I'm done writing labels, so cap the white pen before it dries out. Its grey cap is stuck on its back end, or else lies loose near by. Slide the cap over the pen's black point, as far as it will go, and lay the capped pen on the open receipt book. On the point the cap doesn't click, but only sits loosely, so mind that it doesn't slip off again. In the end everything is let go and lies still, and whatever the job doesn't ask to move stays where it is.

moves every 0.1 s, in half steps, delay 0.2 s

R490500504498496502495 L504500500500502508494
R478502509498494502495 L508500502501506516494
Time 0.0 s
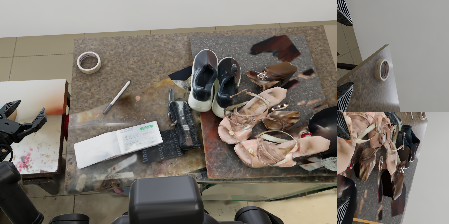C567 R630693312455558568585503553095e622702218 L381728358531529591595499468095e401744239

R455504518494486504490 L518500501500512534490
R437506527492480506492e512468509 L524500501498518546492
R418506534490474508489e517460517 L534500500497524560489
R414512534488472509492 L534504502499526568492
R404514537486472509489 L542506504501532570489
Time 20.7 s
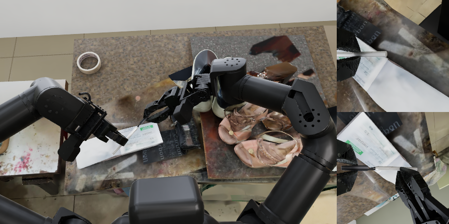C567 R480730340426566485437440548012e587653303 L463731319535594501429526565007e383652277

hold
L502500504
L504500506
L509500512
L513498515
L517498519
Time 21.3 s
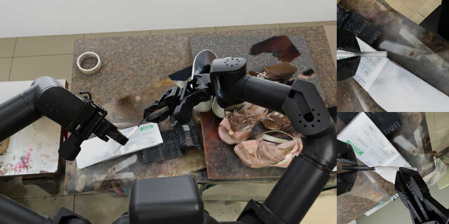C567 R480730340426566485437440548012e587653303 L463731320535594500429526565007e384652278

L519498521
L517498521
L515498519
L513498515
L511498512
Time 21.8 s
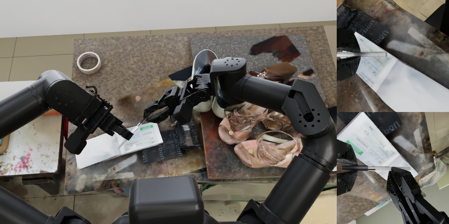C567 R480730339426566485437440549012e587653303 L467731324535594500429526565007e388650282

L506500508
L504500506
L504500504
L502498504
L502498504
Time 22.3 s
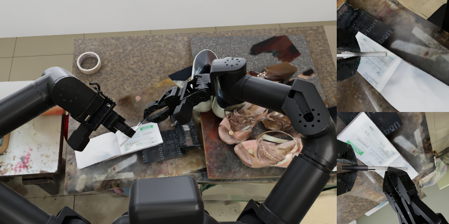C567 R480730340426566486437440549012e587653303 L469731326535594500429526565007e390650283

L502498504
L502498504
L502498504
L502498504
L502498504
hold
R498498498500498500514
R498498498500498500509
R500500498500500500523
R508506508500502498518 L498504492
R517498511502502498513 L498504492
R527490515502502498505 L498502494
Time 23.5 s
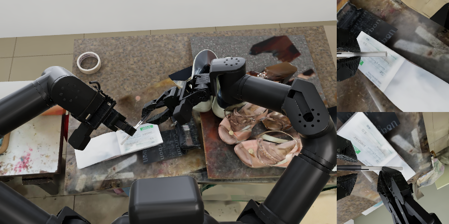C567 R479729338426565484437439548027e587653302 L469730327535593501428526565007e390650283

R538470508500502502500 L496508494502502500494
R544456502498502506500 L494512492506506500494
R547452486497502512500 L496520490512514507494
R547452470495500516500 L500524492517522513494
R542464464495500514500 L506532492519528519494
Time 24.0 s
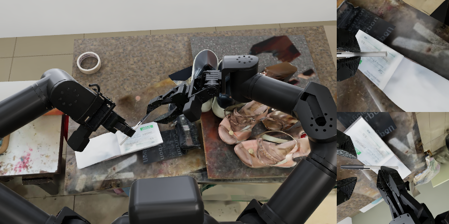C567 R485722337423562482438437548036e593653299 L468732327534594504430523568007e389651283

R534476466497500512500 L510540492517528523494
R523490477 L510546490511520519494
R514498491 L506548492507514514494
R508502502 L500544492502506508494
R506506506 L500538492
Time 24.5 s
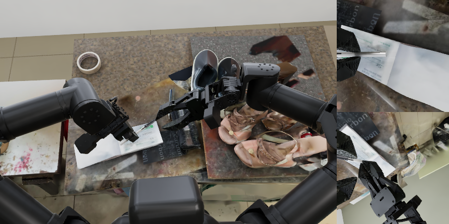C567 R492714328418552479445433549036e603655292 L470741327521597513443501582007e394650287

R506508508 L498524494
R506508508 L498514492
R506508508 L498506494
R506508508 L498506496
R504504506 L498504496
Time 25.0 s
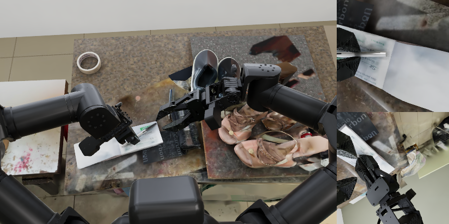C567 R492713327417552479445432549036e604655291 L470746327519597514444499583007e395652289

R502502504 L498504496
L498502496
L498502496
L498502496
L498502496
L498502496
L498502496
L498502496
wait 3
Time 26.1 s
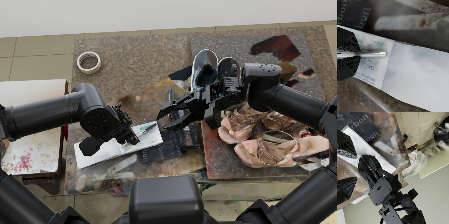C567 R493714328418553480445433549036e604655291 L470747326519597513444499583007e395652290

hold
L500500500500500500514
L500500500500500500505
L500498500500500500515
L500498500500500500511
L500488500500500500524
L498478500500500500518
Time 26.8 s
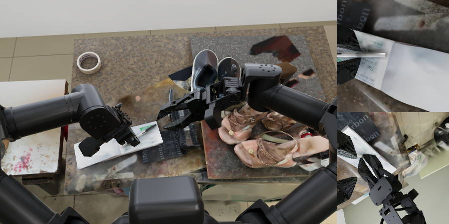C567 R493714328418553480445433549036e604655291 L470747326518597513444499583017e395652289

L496450502502500498524
L496428502502500498516
L496414504502500500510
L494412504
L496430506
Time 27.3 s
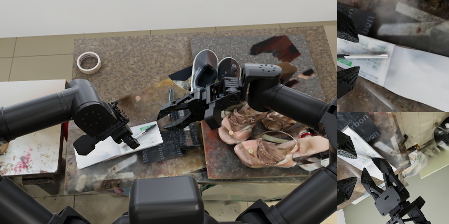C567 R493714328418553480445433549036e604655291 L468737324518598511445501583047e394648286

L500450508
L502474504
L502488504e502486490
L502496502e502490492
L500498504
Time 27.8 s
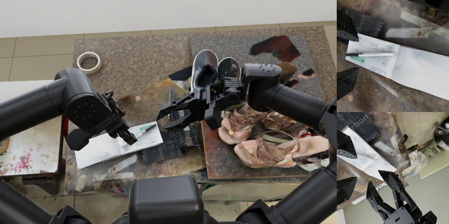C567 R493714328418553480445433549036e604655291 L467725325518598512444500583049e395642283

hold
hold
hold
hold
hold
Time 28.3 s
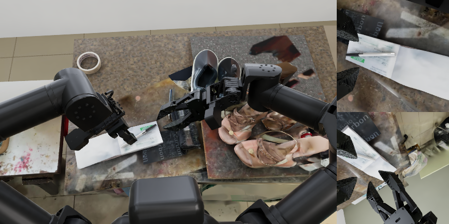C567 R493714328418553480445433549036e604655291 L467725325518598512444500583049e396641282

hold
hold
hold
hold
hold
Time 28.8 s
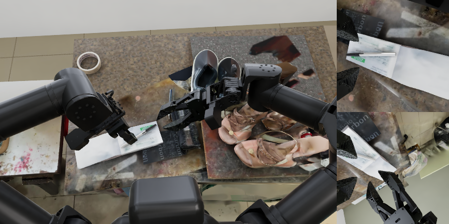C567 R493714328418553480445433549036e604655291 L467725325518598512445500583049e396641282

hold
hold
hold
hold
hold
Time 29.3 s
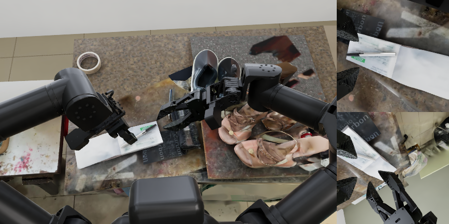C567 R493714328418553480445433549036e604655291 L467725325518597512445500583049e396641282

done
